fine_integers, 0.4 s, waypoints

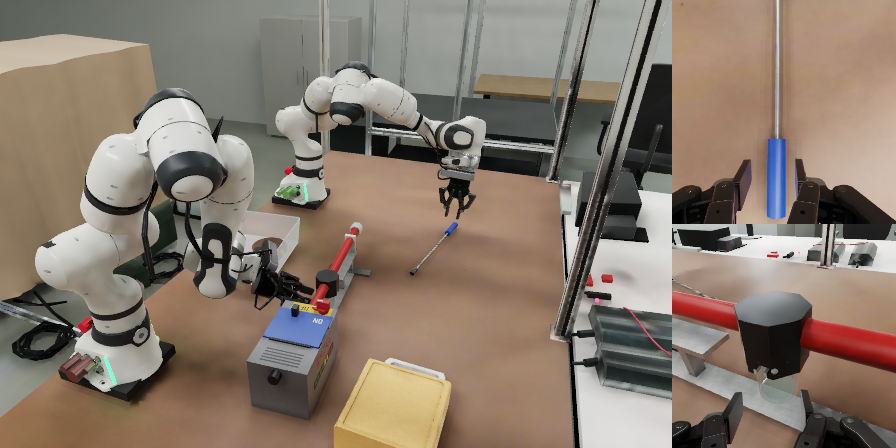R 314 -174 70, 77 45 -45, 49 -87 -1, 56. L 610 478 77, -7 -30 -95, -98 21 0, 42. Camera 767 -1175 890, -31 83 -47, 94 35 0
31354,-17363,7024,-23837,-6234,-14613,5608,60954,47784,7719,18126,-22435,2841,4235

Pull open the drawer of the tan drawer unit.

29837,-19006,14024,-25477,-6618,-12494,3649,61017,47758,7657,18064,-22462,2833,4167
